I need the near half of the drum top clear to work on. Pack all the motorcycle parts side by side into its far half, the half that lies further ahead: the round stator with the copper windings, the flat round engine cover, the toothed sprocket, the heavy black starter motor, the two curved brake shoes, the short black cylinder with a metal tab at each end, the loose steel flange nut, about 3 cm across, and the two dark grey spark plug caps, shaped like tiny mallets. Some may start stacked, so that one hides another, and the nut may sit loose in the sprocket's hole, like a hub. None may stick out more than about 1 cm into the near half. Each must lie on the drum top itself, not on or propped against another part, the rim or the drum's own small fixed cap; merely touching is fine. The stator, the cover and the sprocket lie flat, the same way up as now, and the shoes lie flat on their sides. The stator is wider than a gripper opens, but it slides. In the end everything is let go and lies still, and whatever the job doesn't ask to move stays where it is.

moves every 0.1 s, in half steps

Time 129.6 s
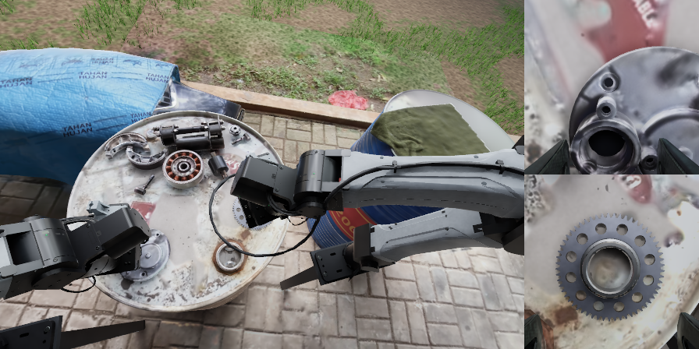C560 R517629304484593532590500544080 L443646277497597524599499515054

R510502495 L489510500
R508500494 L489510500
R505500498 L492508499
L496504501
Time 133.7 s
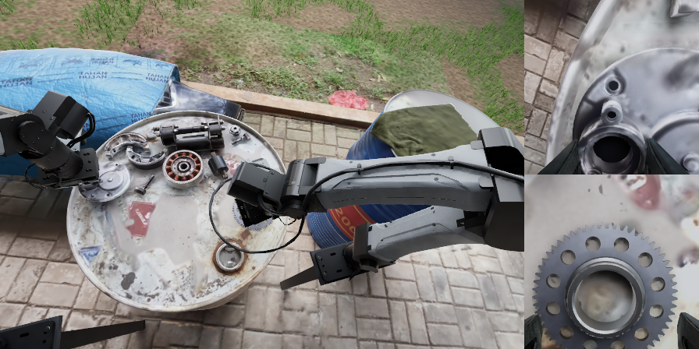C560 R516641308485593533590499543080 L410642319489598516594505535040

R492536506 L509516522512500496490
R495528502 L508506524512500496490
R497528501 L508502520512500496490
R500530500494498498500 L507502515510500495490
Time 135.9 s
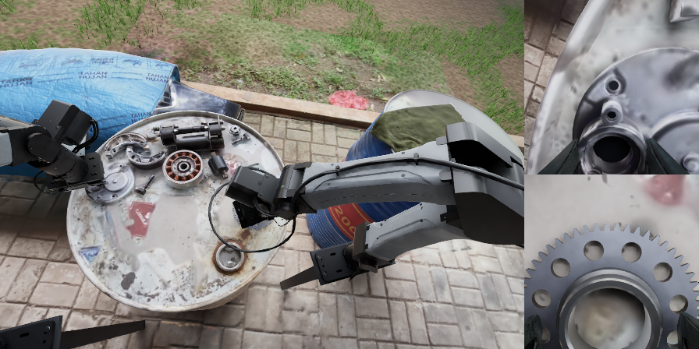C560 R515648309485594531590500544080 L411647321491598520594501535040

R502500501501500498460 L499500502502500501517
R502500501501500498460 L500500500502500501517
R502500501501502498460 L499500502502500501516
R500500500500500500460
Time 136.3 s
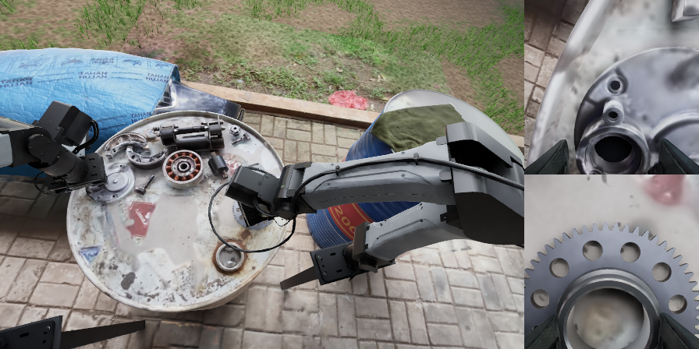C560 R515648309485594531590500544057 L411647321491597521594501535055

R500500500500500500460
R500500500500500500460
hold
R494486504 L503490497
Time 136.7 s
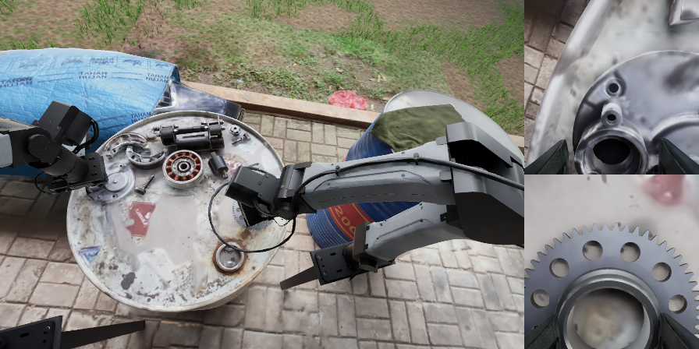C560 R515648309485594531590500544057 L411647321491597521594501535055

R489472507 L505484493
R489436507 L508466488
R487402508 L509446486
R483374519504502506490 L505422485
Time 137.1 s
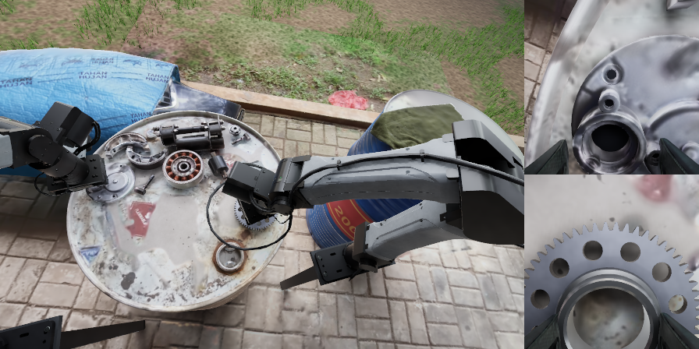C560 R515643309490595529590496544057 L412645319491598519594502534055

R482356527505502510490 L501402490506496500500
R488378551505502510490 L482394498511490500500
R497406569504500506490 L463396495512486502500
R502438560 L462420495509488505500
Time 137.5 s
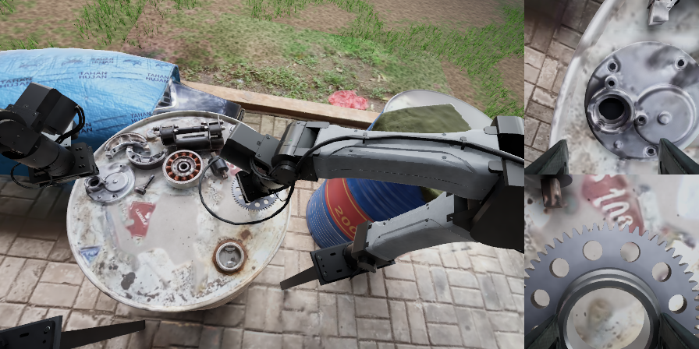C560 R514629317489595530591498541057 L411633319491597524593500536055

R494458566505496504490 L459432496509486505507
R482470574504494506490 L460438499508486507507
R475472587504494508490 L460434500511486506500
R470468602507494511490 L460428505513486507500
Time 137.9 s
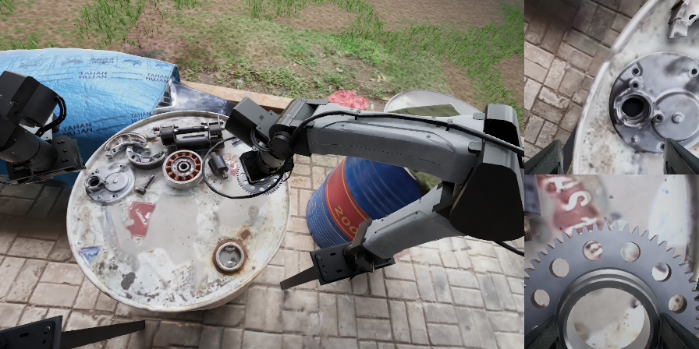C560 R516629327493596527592495539057 L406627318487596525591501541061

R466464602510494514490 L460428505515486505500
R462464601511492517490 L462432506513488505500
R462480595511492517490 L461432503513486507506
R463496593512492515490 L461430503514486507506
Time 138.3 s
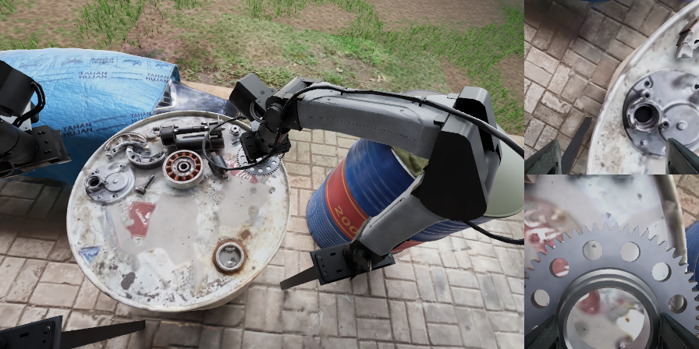C560 R515630340493596526592496539057 L401620319484595528589501546065

R462520571512494515490 L463432502514486507505
R462534554512494515490 L466436501513488507500
R461526537513494517490 L471446503511490504500
R467526528512494515490 L476454502509492503500
